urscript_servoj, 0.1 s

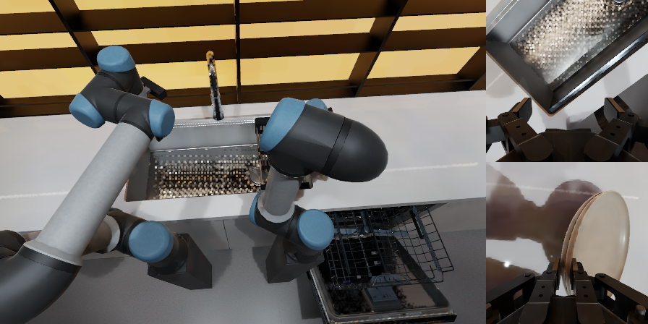R joints -211 -86 141 -162 -114 -34, 372 -433 91, 2 -49 -87, -1 -87 49, 12. L joints -204 -116 115 -88 -89 17, 334 256 316, -1 3 -100, -65 -76 -1, 85. Camera -197 -16 1027, 48 -3 -87, -7 -100 0
servoj([-3.6762, -1.5004, 2.4679, -2.8316, -1.9981, -0.5926]) # right
rq_move(219) # right
servoj([-3.5583, -2.0186, 2.0058, -1.5408, -1.5509, 0.2901]) # left
rq_move(0) # left

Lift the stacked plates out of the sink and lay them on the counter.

servoj([-3.6361, -1.4020, 2.4975, -2.9928, -2.0883, -0.5773]) # right
rq_move(255) # right
